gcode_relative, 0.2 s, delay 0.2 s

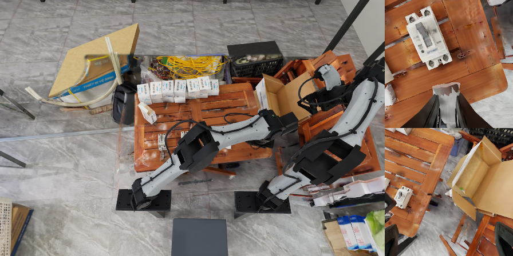R 314 -370 264, 50 30 -81, 51 -86 0, 98. L 232 -213 72, 27 -6 -96, -23 -97 -1, 18. Camera -136 36 883, 46 1 -89, 2 -100 0

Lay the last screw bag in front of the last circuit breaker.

T1 G91 G1 X0.0 Y0.0 Z0.0 A0.0 B0.0 C0.0 S98.2
T2 G91 G1 X1.8 Y0.5 Z-11.1 A0.2 B0.0 C0.4 S12.5
